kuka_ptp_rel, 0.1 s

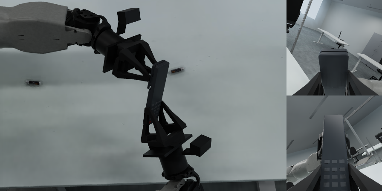R joints -10 -12 18 70 -53 -10 77, 560 -24 182, 16 84 52, 87 12 -48, 38. L joints 21 36 -39 -88 66 8 48, 584 29 240, 23 -96 16, -88 -14 45, 37. Camera 404 -213 805, 22 34 -91, 83 -55 0

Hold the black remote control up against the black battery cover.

R: PTP_REL {A1 0.00, A2 0.01, A3 -0.02, A4 -0.01, A5 0.03, A6 -0.06, A7 0.01}
R: GRIP(0.0)
L: PTP_REL {A1 -0.20, A2 -0.12, A3 0.17, A4 -0.11, A5 0.30, A6 0.08, A7 -0.05}
L: GRIP(34.9)
